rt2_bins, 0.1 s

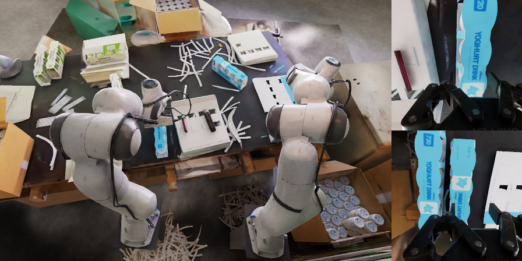R 586 -491 167, 2 0 -100, 96 29 2, 65. L 438 266 113, 0 0 -100, -21 98 0, 65. Camera -172 43 1151, 50 2 -87, 7 -100 2

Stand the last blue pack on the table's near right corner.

0 123 152 128 129 129 140 1 124 144 141 128 128 128 69
